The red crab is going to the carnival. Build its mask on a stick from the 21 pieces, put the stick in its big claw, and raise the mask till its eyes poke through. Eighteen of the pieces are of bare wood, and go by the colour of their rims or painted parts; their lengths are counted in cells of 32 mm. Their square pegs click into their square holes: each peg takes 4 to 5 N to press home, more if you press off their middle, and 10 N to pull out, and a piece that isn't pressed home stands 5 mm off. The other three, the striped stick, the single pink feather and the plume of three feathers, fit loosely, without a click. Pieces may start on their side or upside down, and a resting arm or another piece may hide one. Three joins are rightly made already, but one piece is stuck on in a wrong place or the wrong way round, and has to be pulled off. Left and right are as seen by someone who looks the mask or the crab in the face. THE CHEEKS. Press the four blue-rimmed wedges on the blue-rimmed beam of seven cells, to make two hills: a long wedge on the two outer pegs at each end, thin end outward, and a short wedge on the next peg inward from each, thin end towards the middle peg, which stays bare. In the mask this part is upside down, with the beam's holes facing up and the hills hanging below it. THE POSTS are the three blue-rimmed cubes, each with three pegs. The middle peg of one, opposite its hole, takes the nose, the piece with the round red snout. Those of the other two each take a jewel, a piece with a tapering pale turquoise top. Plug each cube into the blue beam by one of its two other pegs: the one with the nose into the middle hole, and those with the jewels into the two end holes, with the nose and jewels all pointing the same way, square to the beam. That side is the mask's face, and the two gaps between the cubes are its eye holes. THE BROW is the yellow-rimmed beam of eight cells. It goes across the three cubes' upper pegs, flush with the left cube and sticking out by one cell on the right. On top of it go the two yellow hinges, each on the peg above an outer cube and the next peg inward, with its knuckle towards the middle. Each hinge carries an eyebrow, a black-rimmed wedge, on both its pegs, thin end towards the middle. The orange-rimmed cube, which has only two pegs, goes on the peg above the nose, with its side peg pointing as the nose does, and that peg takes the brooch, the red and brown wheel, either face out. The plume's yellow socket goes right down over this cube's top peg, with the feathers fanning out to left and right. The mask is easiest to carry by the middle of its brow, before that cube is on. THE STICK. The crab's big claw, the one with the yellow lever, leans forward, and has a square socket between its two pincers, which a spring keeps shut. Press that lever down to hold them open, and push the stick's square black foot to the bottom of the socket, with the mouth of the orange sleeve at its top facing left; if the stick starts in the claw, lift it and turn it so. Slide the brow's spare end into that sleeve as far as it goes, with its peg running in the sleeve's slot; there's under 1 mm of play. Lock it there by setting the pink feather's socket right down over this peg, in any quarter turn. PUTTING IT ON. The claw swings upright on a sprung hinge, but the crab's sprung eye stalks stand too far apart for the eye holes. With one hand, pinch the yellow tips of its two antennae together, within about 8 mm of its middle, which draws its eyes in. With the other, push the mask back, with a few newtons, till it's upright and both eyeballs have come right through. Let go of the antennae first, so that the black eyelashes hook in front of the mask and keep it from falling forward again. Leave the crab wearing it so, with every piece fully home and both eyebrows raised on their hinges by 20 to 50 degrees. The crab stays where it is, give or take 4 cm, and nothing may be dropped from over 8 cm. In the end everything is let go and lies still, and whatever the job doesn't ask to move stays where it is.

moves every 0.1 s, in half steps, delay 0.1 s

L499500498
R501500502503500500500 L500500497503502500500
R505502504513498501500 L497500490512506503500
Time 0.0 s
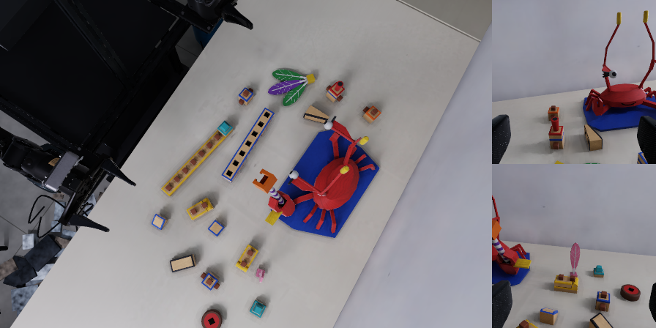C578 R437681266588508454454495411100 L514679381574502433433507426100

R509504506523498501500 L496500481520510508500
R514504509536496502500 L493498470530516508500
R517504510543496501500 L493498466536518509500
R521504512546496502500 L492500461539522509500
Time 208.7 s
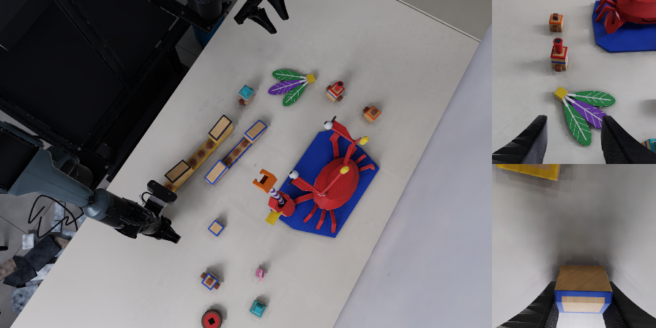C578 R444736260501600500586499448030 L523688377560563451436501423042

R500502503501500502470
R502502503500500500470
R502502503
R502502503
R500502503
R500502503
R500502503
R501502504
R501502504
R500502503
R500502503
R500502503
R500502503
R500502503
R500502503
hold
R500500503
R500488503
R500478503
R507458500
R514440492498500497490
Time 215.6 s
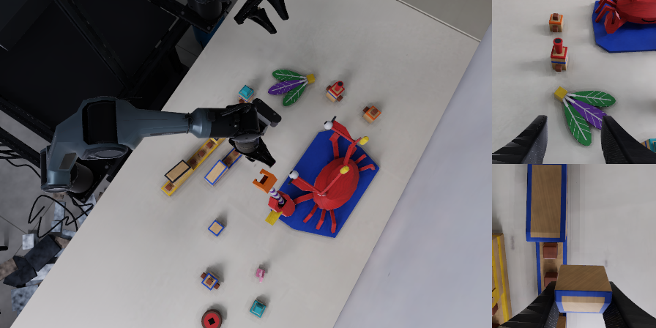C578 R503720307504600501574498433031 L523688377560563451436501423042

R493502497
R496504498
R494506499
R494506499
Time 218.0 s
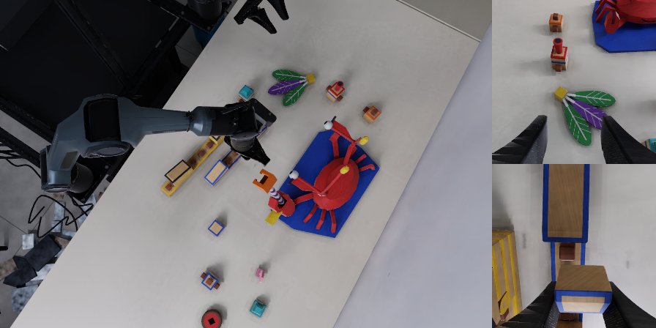C578 R500724310499600501574501433031 L523688377560563451436501423042

R509498513
R509500509
R508500504500502497490
R507504503
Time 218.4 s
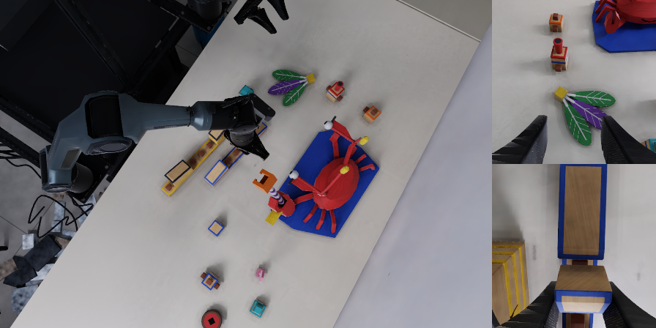C578 R500725313500600501574500433031 L523688377560563451436501423042

R504506502
R507504503
R507504503
R506502501
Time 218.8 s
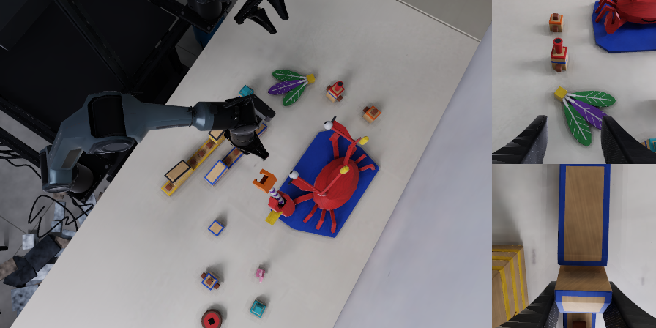C578 R500727313500600500574501433031 L523688377560563451436501423042

R506500501
R504496499
R506494498
R506494498
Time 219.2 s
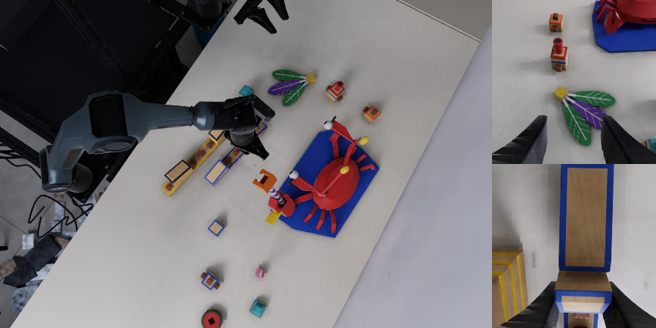C578 R500728313500600500574501432031 L523688377560563451436501423042

R506492498
R506492498
R506492498
R506492498
R506492498
R504494499
R504494499
R504494499
R504494499
R504494499
R503494500
R503494500
R503494500
R503494500
R503494500
R503494500
R503496500
R503496500
R503496500
R503496500
R503496500
R503496500
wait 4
R500500500
R500502500
R500504500
R500506500
R500506500
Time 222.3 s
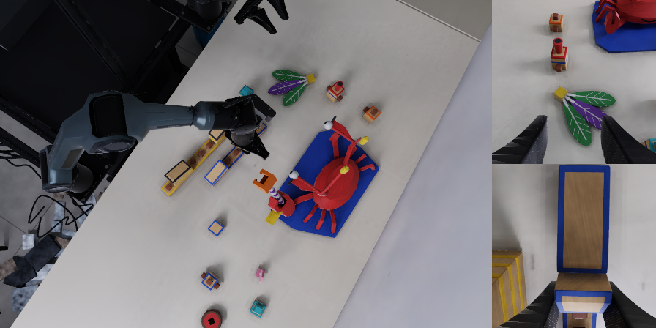C578 R501728313501600501574500432031 L523688377560563451436501423042

R498506501
R497506500
R497506500
R497506500
R497506500
R497508500
R499508498
R497510500
R497512500
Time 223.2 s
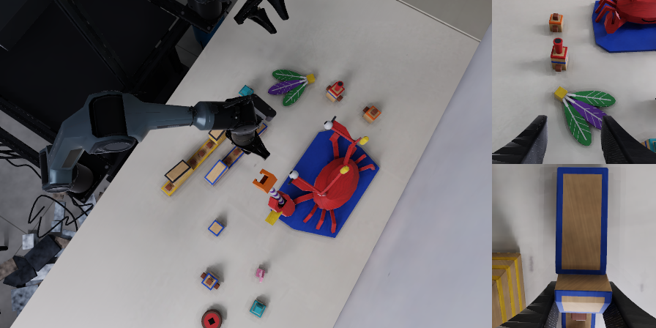C578 R501728313501600501573500432031 L523688377560563451436501423042

R497514500
R497516500
R496516498
R496516498
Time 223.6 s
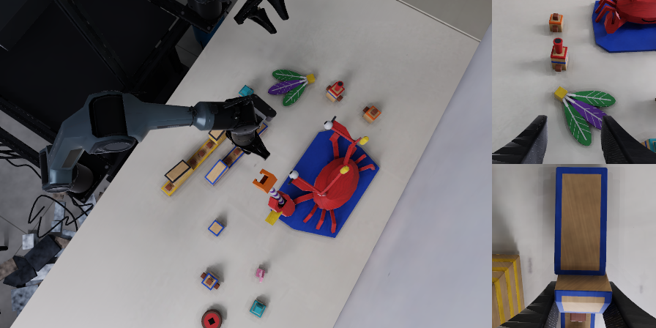C578 R501728314502600501573499432031 L523688377560563451436501423042

R496516498
R494516499
R494516499
R494514499
R494514499
R494514499
R494514499
R494514499
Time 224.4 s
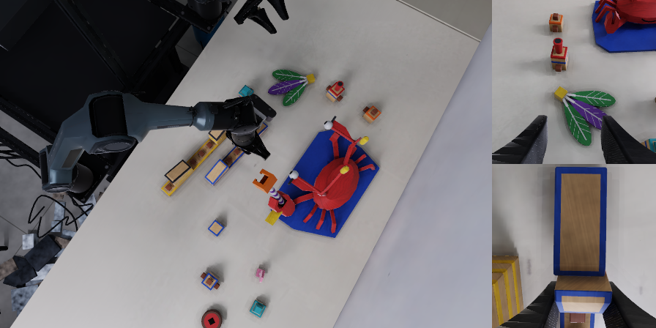C578 R501729314502600501573499432031 L523688377560563451436501423043

R496512498
R496510498
R496510498
R496510498
R496510498
R494510499
R494508499
R496508498
R496508498
R496508498
R496508501
R494508502
R491506501
R490506503
R488506504
R488506504
R486506505
